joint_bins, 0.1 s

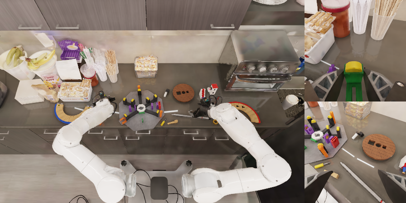R joints -107 19 107 -113 98 36 13, 471 -230 196, 55 44 -71, 60 -80 -3, 78. L joints 149 40 -122 -92 -138 0 36, 609 383 93, 73 26 -64, 32 -95 -2, 28. Camera -111 26 1234, 51 1 -86, 1 -100 -1

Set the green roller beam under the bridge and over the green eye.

124 128 128 129 121 120 135 255 121 126 128 125 126 134 131 0
